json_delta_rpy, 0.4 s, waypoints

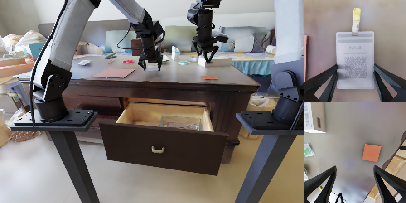R 407 -197 102, 29 -18 -94, -94 -24 -25, 87. L 456 62 34, 43 -8 -90, -13 -99 2, 78. Camera -315 8 225, 89 7 -46, 6 -100 -3

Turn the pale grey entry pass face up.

{"right": {"position": {"x": -28.7, "y": -33.8, "z": -38.6}, "rotation": {"roll": -12.4, "pitch": 10.9, "yaw": -9.6}, "grip": 0.85}, "left": {"position": {"x": -8.1, "y": 7.9, "z": -20.2}, "rotation": {"roll": 2.1, "pitch": 2.2, "yaw": 0.4}, "grip": 0.75}}
